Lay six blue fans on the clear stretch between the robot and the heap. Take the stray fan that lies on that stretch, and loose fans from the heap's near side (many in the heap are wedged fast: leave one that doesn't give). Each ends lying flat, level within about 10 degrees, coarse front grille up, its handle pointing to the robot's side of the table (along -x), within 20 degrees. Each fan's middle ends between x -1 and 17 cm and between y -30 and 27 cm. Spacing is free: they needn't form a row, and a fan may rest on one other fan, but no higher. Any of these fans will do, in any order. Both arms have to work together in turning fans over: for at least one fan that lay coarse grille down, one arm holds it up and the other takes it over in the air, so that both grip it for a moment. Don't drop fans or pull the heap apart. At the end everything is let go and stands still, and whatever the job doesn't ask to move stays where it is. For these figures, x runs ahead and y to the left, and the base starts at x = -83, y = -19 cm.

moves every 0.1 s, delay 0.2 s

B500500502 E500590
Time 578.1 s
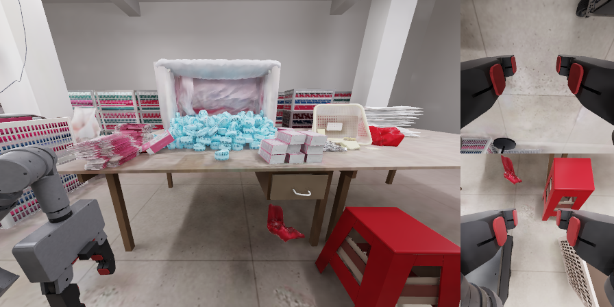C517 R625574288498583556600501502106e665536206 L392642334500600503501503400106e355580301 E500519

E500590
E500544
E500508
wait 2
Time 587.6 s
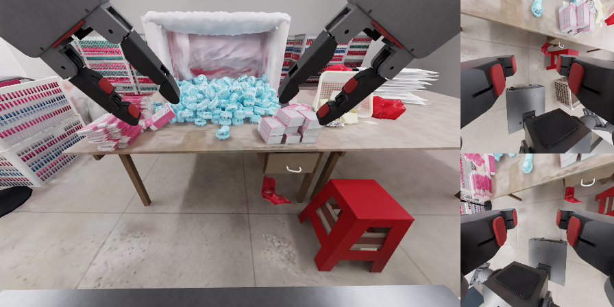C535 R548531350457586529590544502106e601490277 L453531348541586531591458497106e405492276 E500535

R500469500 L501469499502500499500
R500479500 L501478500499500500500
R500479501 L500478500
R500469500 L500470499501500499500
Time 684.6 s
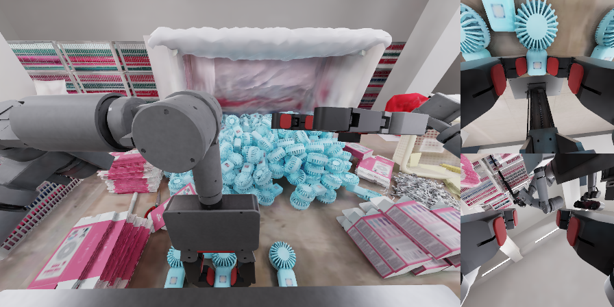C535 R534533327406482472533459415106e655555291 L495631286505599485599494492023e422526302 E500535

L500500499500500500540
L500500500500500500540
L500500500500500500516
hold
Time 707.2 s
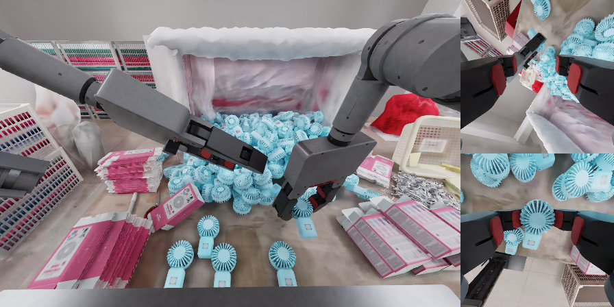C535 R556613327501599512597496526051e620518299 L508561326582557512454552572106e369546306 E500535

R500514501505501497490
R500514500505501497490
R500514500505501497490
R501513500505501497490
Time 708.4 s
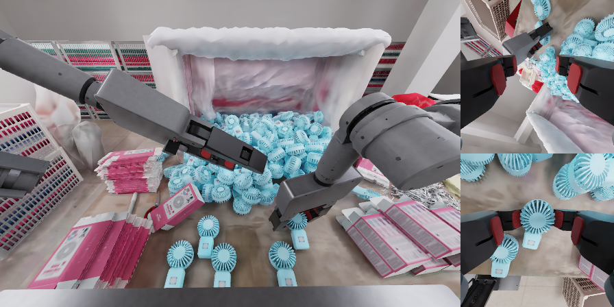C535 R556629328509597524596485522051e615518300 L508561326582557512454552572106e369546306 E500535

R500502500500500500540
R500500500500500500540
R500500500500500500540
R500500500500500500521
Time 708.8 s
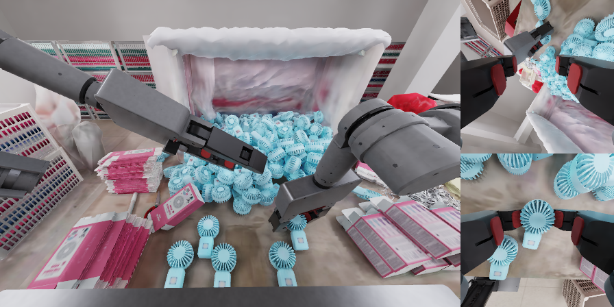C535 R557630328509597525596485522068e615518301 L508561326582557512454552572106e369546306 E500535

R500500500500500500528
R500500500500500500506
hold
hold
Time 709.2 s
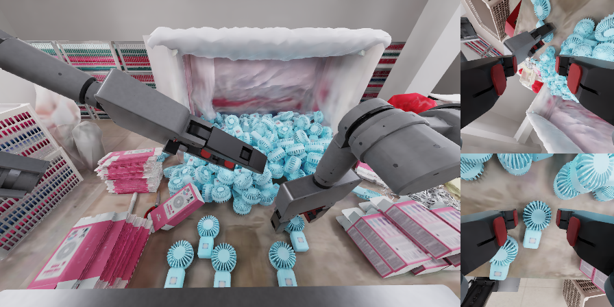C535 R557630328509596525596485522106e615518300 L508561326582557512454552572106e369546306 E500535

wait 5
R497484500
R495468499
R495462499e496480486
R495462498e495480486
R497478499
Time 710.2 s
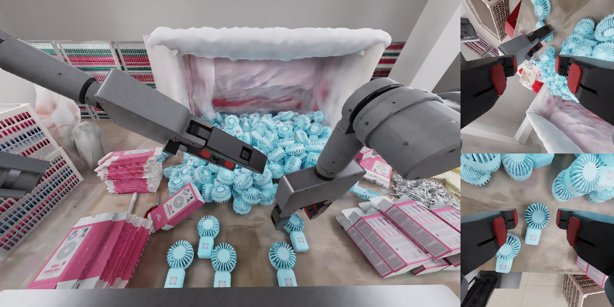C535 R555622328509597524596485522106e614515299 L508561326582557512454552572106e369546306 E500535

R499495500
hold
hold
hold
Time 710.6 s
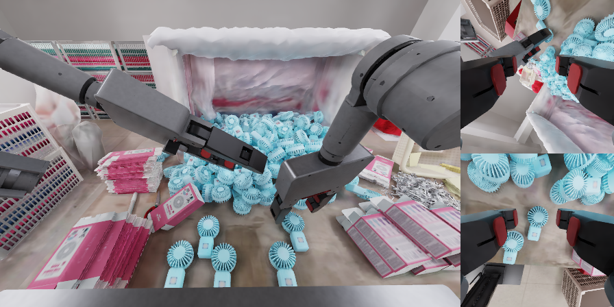C535 R554614327509596525596486522106e612510295 L508561326582557512454552572106e370546306 E500535

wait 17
L503505510500498501500e504499501
L510520535500491505500e515492504
L514535564502484510500e527483505
L512542582506480512500e535478505
L507536584509479512500e537479503
L502526571510483510500e534482501
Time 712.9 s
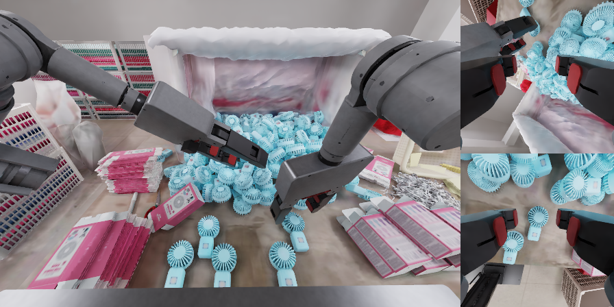C535 R554614327509596525596485522106e612510295 L512572345572564526437545564106e377541308 E500535

L501513545508490506500e522489500
L500504518504496503500e509495500
L500500503
hold
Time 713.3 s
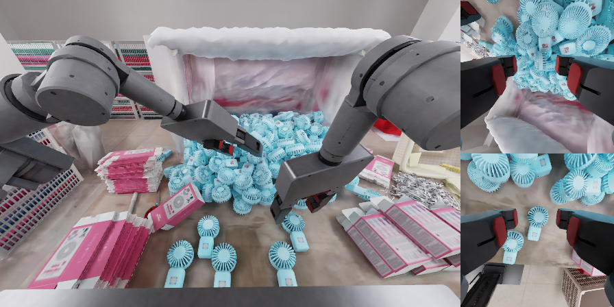C535 R554614327509596525596485522106e612510295 L513582370557568547421529553106e388535308 E500535

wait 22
L503504504499499499470
L505508507499499499469
L506510508499499499500
L507510507499498499508
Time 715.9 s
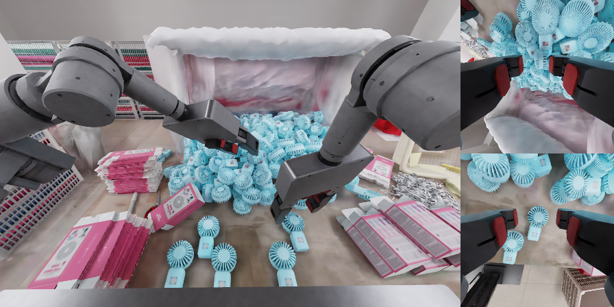C535 R554614327509596525596485522106e612510295 L514582371557567548420530553070e389535309 E500535

L506509507
L506509507499499499500
L507510508499499499508
L507511508499498499500
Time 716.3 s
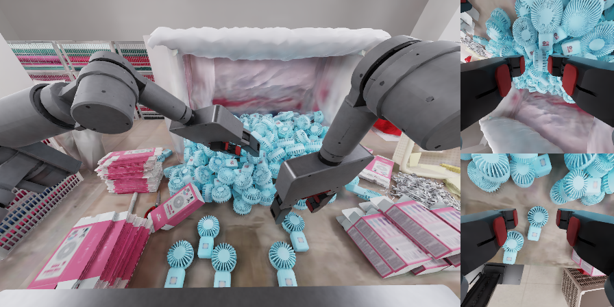C535 R554614327509596525596485522106e612510295 L516586374556567548420532550072e392538310 E500535

L506510507
L506510507499499499506
L507510507
L507510507
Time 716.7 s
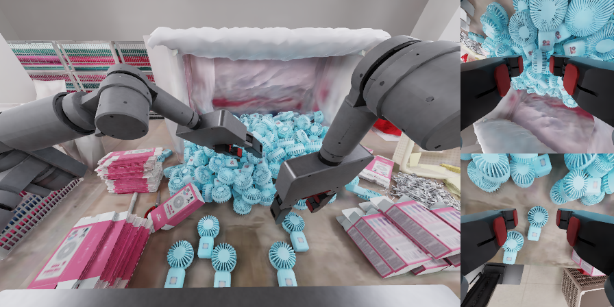C535 R554614327509596525596485522106e612510295 L519590377556567548419533548077e394540310 E500535

L506507505
L506507505500500501506
L507508506
L507508505
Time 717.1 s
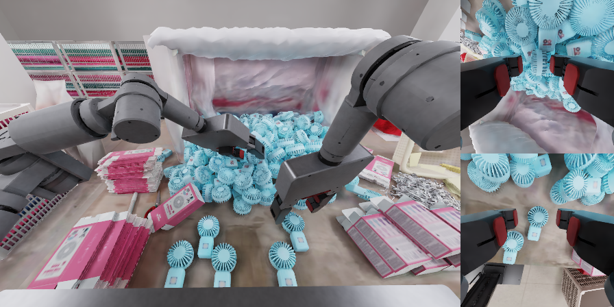C535 R554614327509596525596485522106e612510295 L522594380556567548419534547076e397542311 E500535

L506507504500500500508
L502504503500500500460
L499502502500500500460
L500494499500500500463
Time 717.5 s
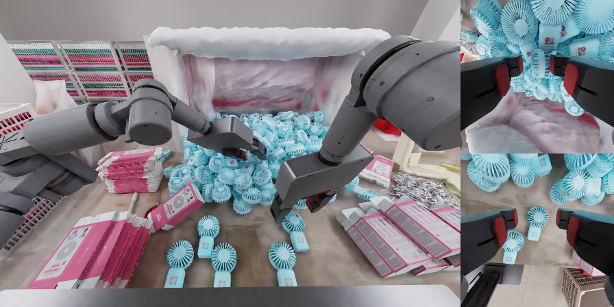C535 R554614327509596525596485522106e612510295 L524597382556568548418534547062e400543311 E500535

L501487497500500500478
L502478496500500500483
L503472494500500500484
L501471486501500500485
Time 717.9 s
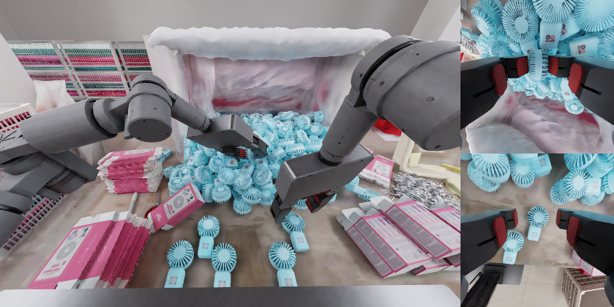C535 R554614327509596525596485522106e612510295 L524594382555568548418534547024e400541311 E500535

L500472478
L500472476
L499473476
L499473476
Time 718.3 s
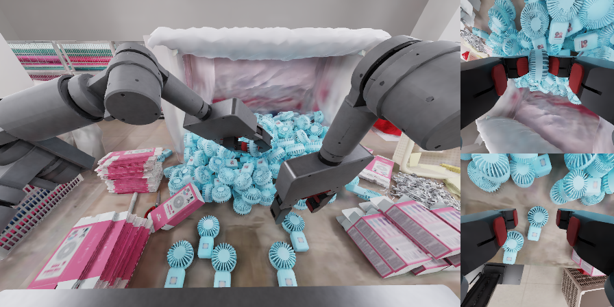C535 R554614327509596525596485522106e612510295 L525582375556567549418534547023e401533308 E500535

L499473475
L500484486488486489490
L500496497475471479490
L499501500472466476490
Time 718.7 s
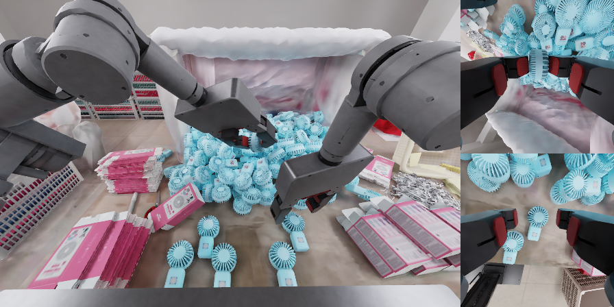C535 R554614327509596525596485522106e612510295 L525570365556567549418538542023e401526306 E500535

L500501500472466476490
L500500500472466476490
L500500500472466476490
L500500500472467476490
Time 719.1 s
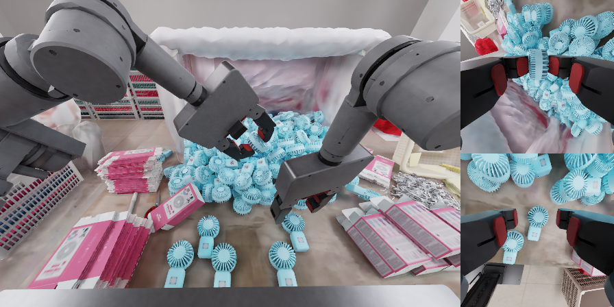C535 R554614327509596525596485522106e612510295 L525570365556567549432571480023e401526305 E500535

L500500501472467476490e499496498
L500500500472466477490e500494497
L500501499472466477490
L500500501485481486490
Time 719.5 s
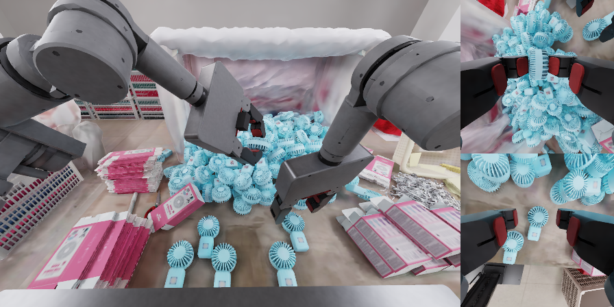C535 R554614327509596525596485522106e612510295 L525571364555568548484566426023e402526305 E500535

L500500501497496497490
hold
hold
hold
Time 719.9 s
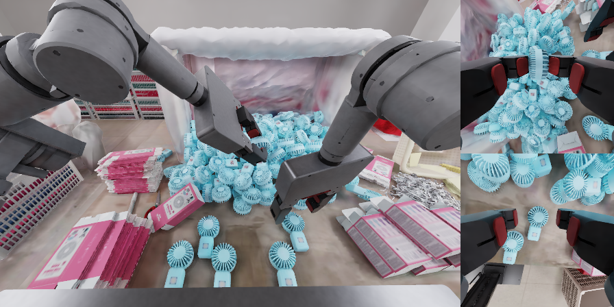C535 R554614327509596525596485522106e612510295 L525571364555568549512551415023e402525305 E500535

hold
L495501499498498499490e497500500
L484505496491493497490e492498500
L470509492483487496490e487496499
L459511484477483494490e481495497
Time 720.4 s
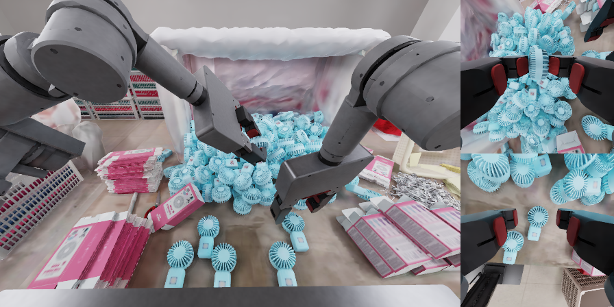C535 R554614327509596525596485522106e612510295 L523571364555569548515548414023e401525305 E500535

L452511475472479493490e475495497
L451510465469478493490e474495495
L452506457469478493490e472495494
L455502453470479494490e472496493
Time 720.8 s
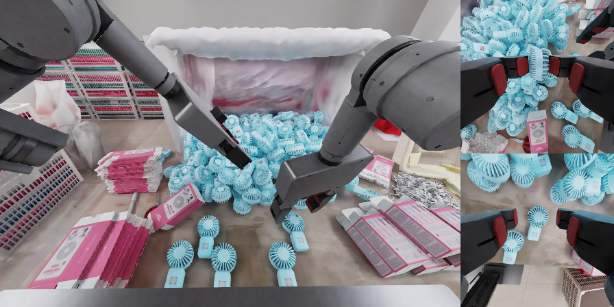C535 R554614327509596525596485522106e612510295 L506576356550579535542513410023e393523304 E500535

L461497452473482495490e475496493
L468494456477486497490e479497493
L476494465483490498490e485498495
L486496478490494499490e490500497
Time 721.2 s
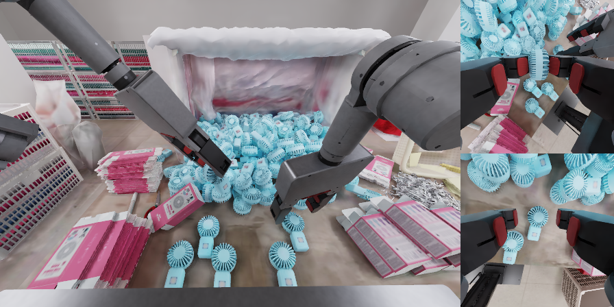C535 R554614327509596525596485522106e612510295 L487576337549586515566474430023e382521301 E500535

L495498492496497499490e496500499
hold
hold
hold
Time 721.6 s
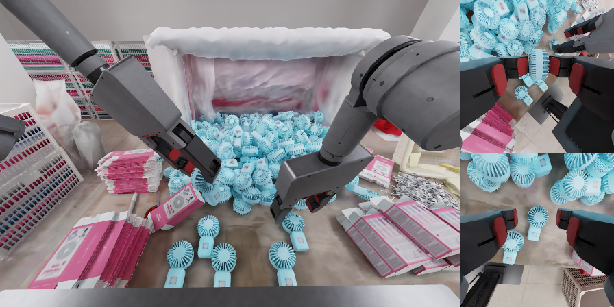C535 R554614327509596525596485522106e612510295 L482574329550586508571464439023e378521300 E500535

hold
R493496501501497501500e500499499
R470483503504488504500e497494496
R444467504508477506500e493489492
R425452501511469508500e490485489
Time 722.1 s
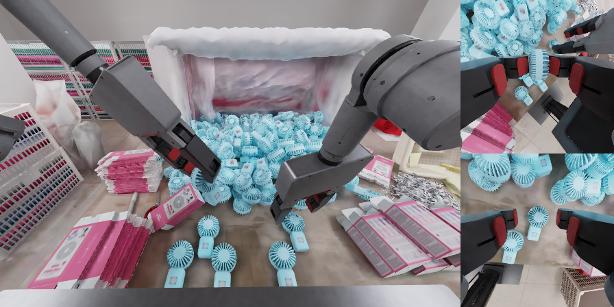C535 R551613328507596526596486526106e612510295 L482574329550586508571464439023e378521300 E500535

R415441493514465508500e489484487
R415436485516464507500e488484486
R425440479516467505500e489485486
R442451477514474504500e491488488
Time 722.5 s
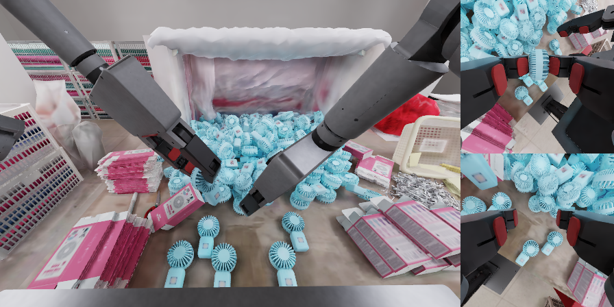C535 R519591326481590540575488565106e608504291 L482574329550586508571464439023e378521300 E500535

R464470483509484503500e495493492
R486488494503494501500e498497497
R498498499
hold
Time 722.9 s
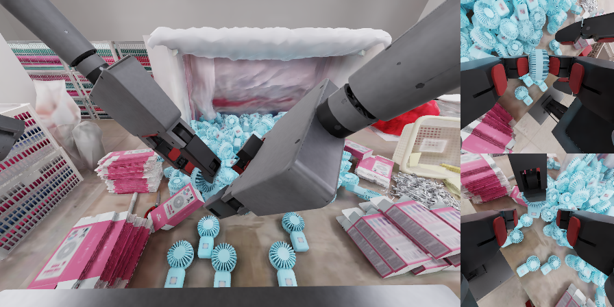C535 R498574318462581545552479583106e605500286 L482574329550586508571464439023e378521300 E500535

hold
hold
R491514509498502503500e501507508
R475544521493505508500e502522524
R473551519491504509500e502527527
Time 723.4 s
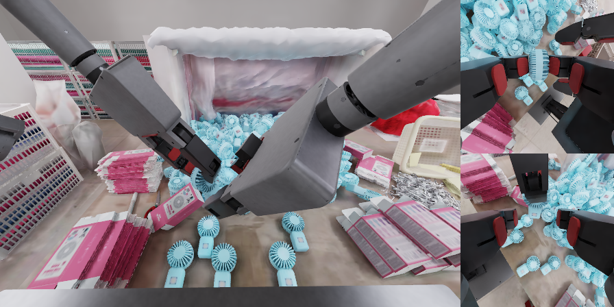C535 R497574319461581545552479583106e605501287 L482574329550586508571464439023e378521300 E500535

R487527507495501505500e503515514
R497505501
hold
hold
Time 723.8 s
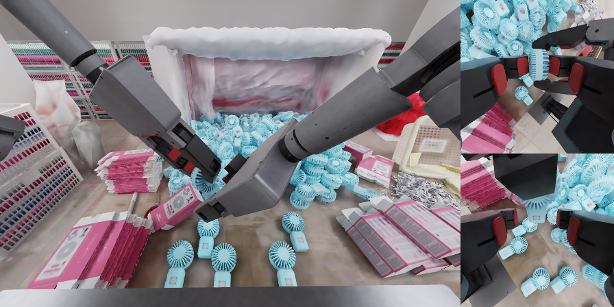C535 R490590325457581539556491582106e605508294 L482574329550586508571464439023e378521300 E500535

hold
R500500500500500500460
R500500500500500500460
R500500500500500500460
R500500500500500500460
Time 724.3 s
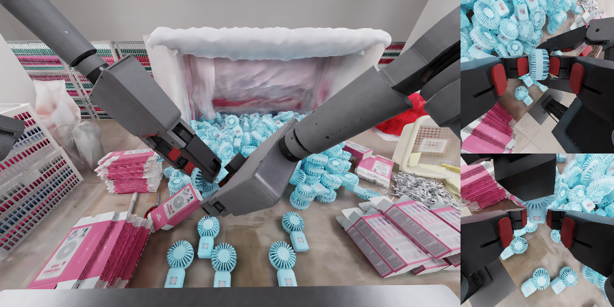C535 R490590325456581539556491582064e606508294 L482574329550586508571464439023e378521300 E500535

R500500500500500500466 L500500500500501501488
R500500500500500500484 L500501500500500501492
R500500500501500500486 L500501500500500500494
R500500500501500500486 L500500500500500500494
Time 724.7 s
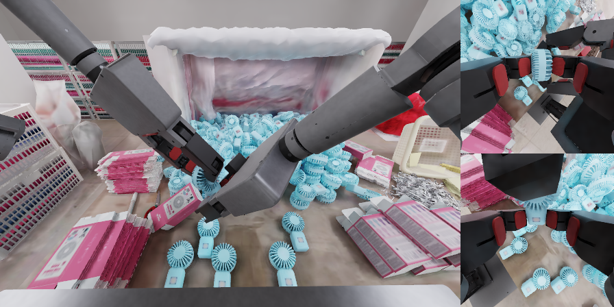C535 R490590325457581539556491582022e606508294 L483573329551586508571464439015e378521300 E500535

R500500500500500500486 L500500500500500500494
hold
hold
hold
